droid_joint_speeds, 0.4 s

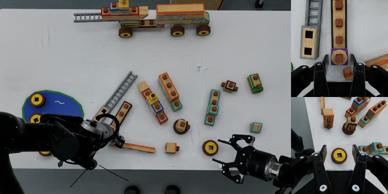R joints 69 -71 -40 113 41 20 1, 237 -204 99, 34 67 -66, 94 -30 17, 57. L joints -90 20 35 -102 -137 10 -33, 308 138 30, 22 -12 -97, -50 -86 0, 45. Camera 166 21 1005, 26 0 -97, -1 -100 0

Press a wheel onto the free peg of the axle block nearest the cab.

[0.31, 0.16, 0.04, -0.26, 0.11, -0.23, -0.64, 0.26, -0.23, 0.21, -0.03, -0.28, -0.09, 0.07, -0.06, 0.48]
